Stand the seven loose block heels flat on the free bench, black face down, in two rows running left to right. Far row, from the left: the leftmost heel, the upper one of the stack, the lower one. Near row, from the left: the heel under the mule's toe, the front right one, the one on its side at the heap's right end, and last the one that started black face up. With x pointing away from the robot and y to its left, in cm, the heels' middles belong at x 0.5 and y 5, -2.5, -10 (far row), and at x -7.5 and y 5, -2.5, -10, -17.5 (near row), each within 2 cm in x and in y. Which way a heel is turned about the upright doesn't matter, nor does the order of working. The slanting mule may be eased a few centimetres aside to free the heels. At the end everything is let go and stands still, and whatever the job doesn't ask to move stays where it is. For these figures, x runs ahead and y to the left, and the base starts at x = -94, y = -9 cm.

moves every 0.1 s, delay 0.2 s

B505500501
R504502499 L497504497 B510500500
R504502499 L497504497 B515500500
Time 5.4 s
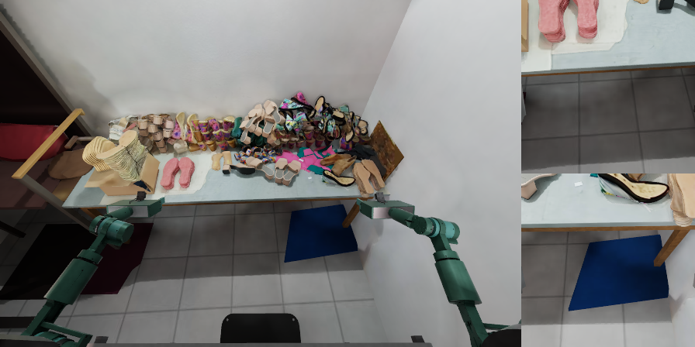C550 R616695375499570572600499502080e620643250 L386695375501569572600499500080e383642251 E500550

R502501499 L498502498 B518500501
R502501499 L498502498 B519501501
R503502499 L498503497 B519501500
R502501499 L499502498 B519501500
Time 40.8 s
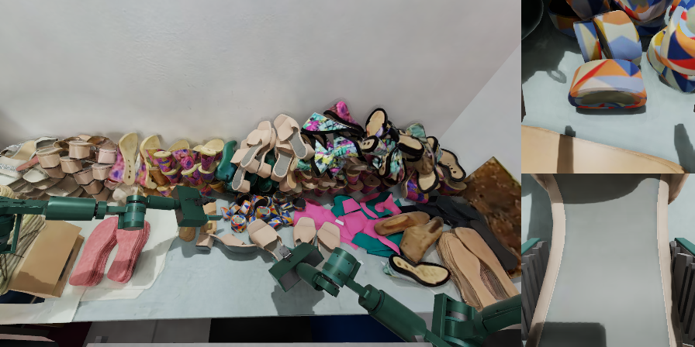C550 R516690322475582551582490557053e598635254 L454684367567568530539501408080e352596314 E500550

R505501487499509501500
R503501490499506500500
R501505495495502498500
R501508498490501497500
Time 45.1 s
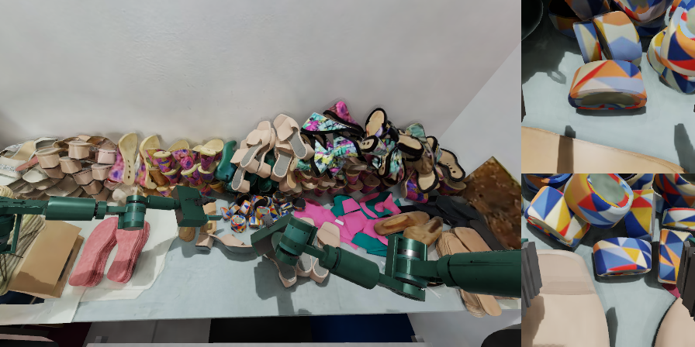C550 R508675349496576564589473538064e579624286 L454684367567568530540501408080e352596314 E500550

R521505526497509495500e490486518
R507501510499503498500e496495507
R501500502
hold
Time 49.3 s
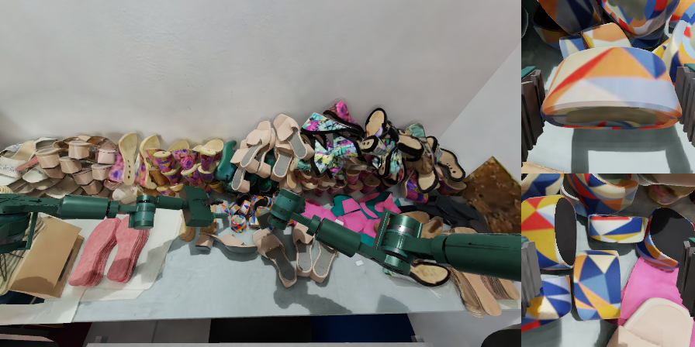C550 R520679365515579560590465524064e574617296 L460687368567569529538501408059e358597316 E500550

L499498499494495499500e499498501
L498495498489490498500e498494503
L496493496483485497500e497491505
L496492493479482497500e497488507
L496490486474479497500e496485508
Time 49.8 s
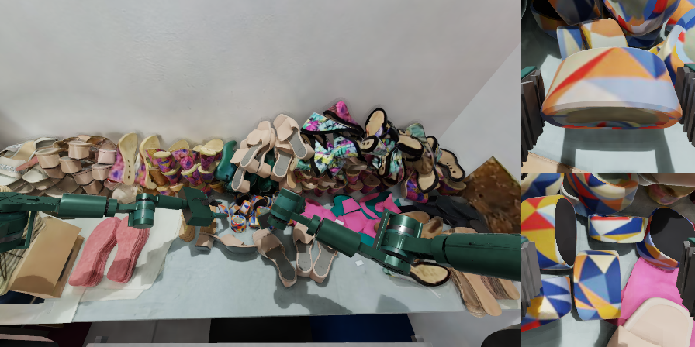C550 R520679365515579560590465524064e574617296 L459686366565571527548489413059e357596317 E500550

L495488479471477498500e495483509
L495486471468477499500e495482509
L495484462466477500500e495481508
L495481453464477502500e494481508
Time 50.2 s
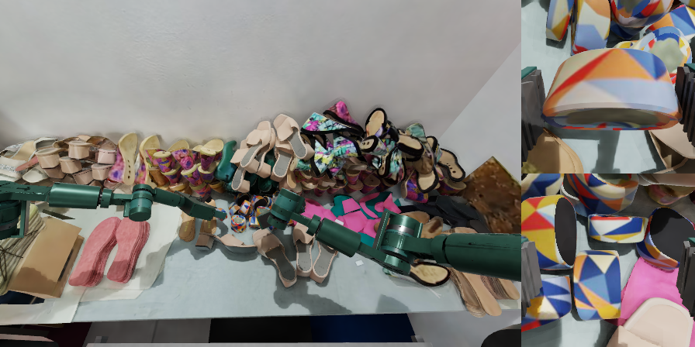C550 R520679365515579560590465524064e574617296 L458681359561578517571457444059e355589320 E500550

L494478447465480504500e494481507
L492474441464481506500e494480506
L490471440466483508500e494481505
L490470441469486509500e494483504
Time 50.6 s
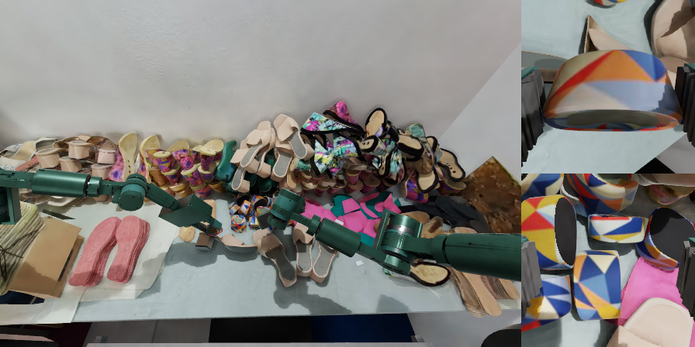C550 R520679365515579560590465524064e574617296 L455673338555583492583444499059e353581323 E500550

L489470442472489509500e495485503
L488471449476492509500e495486502
L489476459481494508500e496489502
L491481469486496506500e497492501
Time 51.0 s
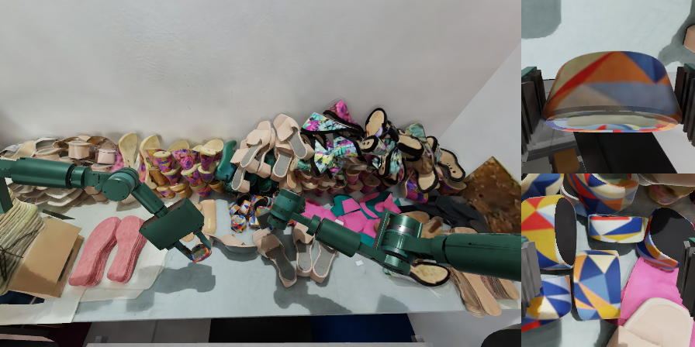C550 R520679365515579560590465524064e574617296 L450660313548580465586465537059e351574325 E500550

L494488483492498503500e498495500
L498495494e499498500
hold
hold
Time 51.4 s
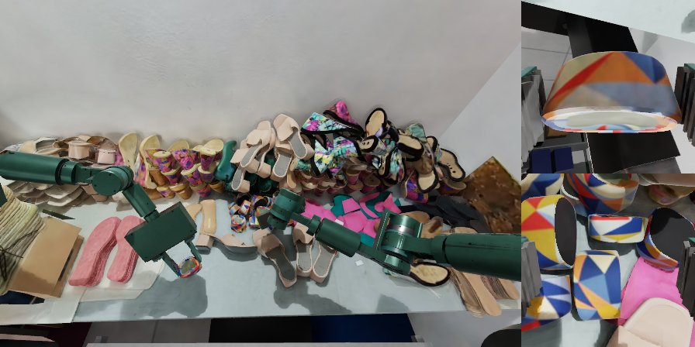C550 R520679365515579560590465524064e574617296 L447654302545576453586478547059e349571325 E500550

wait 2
L502502499e501503500
L507507501501498501500e504511498
L514514503501495501500e506523495
L521519503500493500500e508534491
L526522504500490500500e509541486
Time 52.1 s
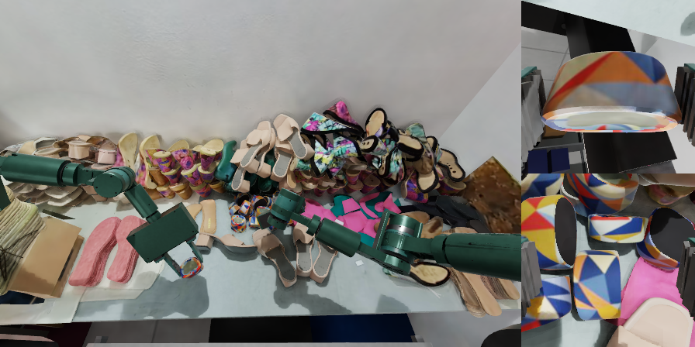C550 R520679365515579560590465524064e574617296 L449655302545577455584479549059e350574324 E500550

L529525504499486500500e509547479
L529527505497482500500e509552472
L526529506495479500500e508553464
L520530506494477501500e507550459
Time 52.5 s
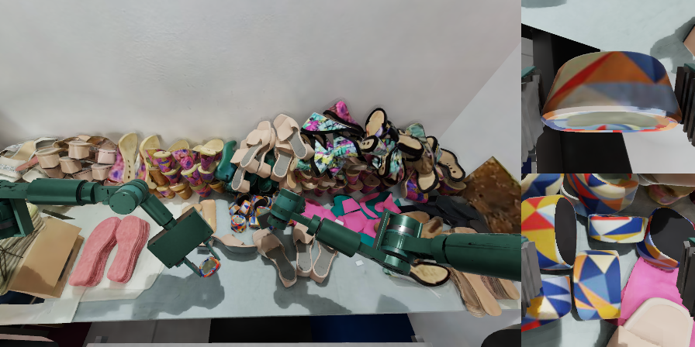C550 R520679365515579560590464524064e574617296 L461664305553576463574480565059e354592317 E500550

L513532506493475502500e506546454
L506534504492476502500e505541452
L498534503492477503500e504534453
L492529502493480504500e502525459
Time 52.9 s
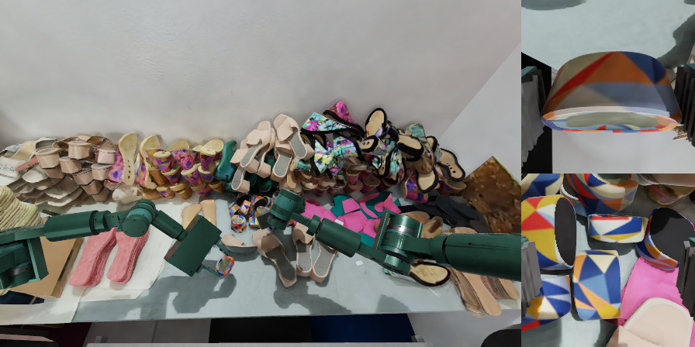C550 R520679365515579560590465524064e574617296 L469677310563575477546488588059e357612301 E500550

L491524498494485503500e501517468
L494515498496491502500e501510481
L497506498498497501500e501504493
hold
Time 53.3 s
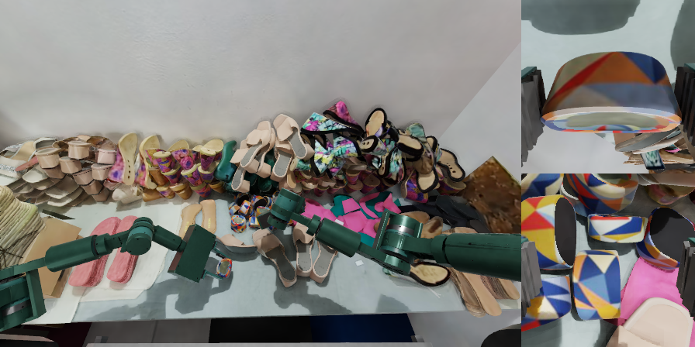C550 R520679365515579560590464524064e574617296 L466688310564576487522499598059e358622285 E500550

hold
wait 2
L500506500
L500512501
L500514501
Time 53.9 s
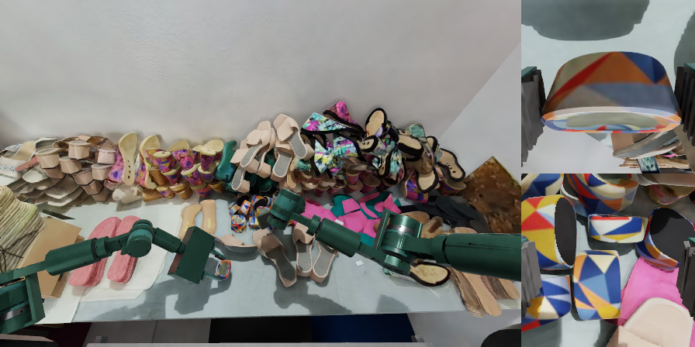C550 R520679365515579560590464524064e574617296 L465690310563576487520500598059e358623284 E500550

L500514500
L499514500
L499512499
L500509499
